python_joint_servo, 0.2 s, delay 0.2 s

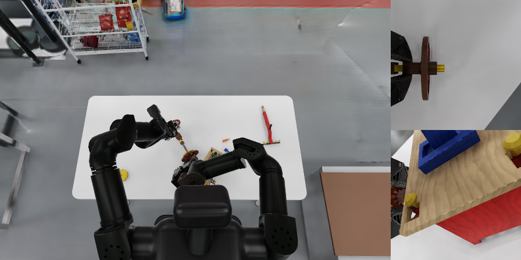R joints -78 -6 117 -102 62 -16 88, 387 40 56, 64 -12 -76, -45 74 -50, 23. L joints -114 15 -156 -94 -163 -10 15, 546 134 61, 36 -12 -93, 48 -82 29, 18. Camera 29 1 1346, 37 1 -93, 1 -100 -1
right.servo_j([-1.364, -0.112, 2.036, -1.783, 1.074, -0.279, 1.531])
right.gripper.move(0.023)
left.servo_j([-1.982, 0.264, -2.719, -1.634, -2.837, -0.169, 0.260])
left.gripper.move(0.018)

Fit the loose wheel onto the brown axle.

right.servo_j([-1.337, -0.108, 1.981, -1.728, 1.089, -0.344, 1.520])
right.gripper.move(0.000)
left.servo_j([-1.982, 0.265, -2.718, -1.635, -2.837, -0.170, 0.260])
left.gripper.move(0.000)
